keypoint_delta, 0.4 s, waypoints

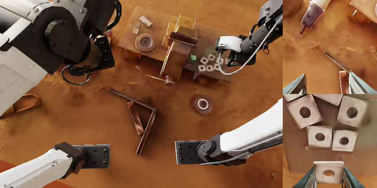R 375 489 280, 1 100 2, 28 -2 96, 32. L -124 344 194, -12 92 38, 96 1 29, 50. Camera 650, 1 96 27, 100 -1 0

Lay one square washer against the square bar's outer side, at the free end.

R372460394507500526489502466 L500500500505500501496500499
